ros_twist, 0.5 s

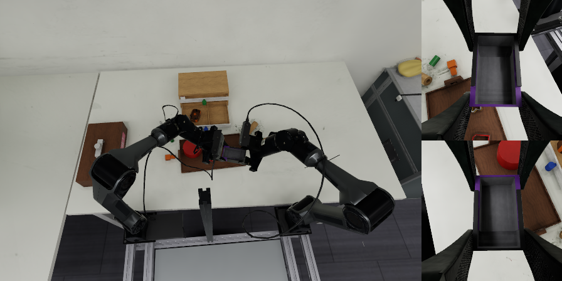R 196 -108 179, 20 48 -85, 96 -26 8, 52. L 217 -36 167, -13 -68 -73, -96 26 -8, 51. Camera -171 18 954, 49 -1 -87, -5 -100 -1

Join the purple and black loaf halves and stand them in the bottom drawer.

right_twist: {linear: {x: 0.000, y: 0.000, z: 0.000}, angular: {x: 0.00, y: 0.00, z: 0.00}}
right_gripper: {position: 0.040}
left_twist: {linear: {x: 0.000, y: 0.002, z: -0.001}, angular: {x: 0.00, y: 0.00, z: 0.00}}
left_gripper: {position: 0.041}
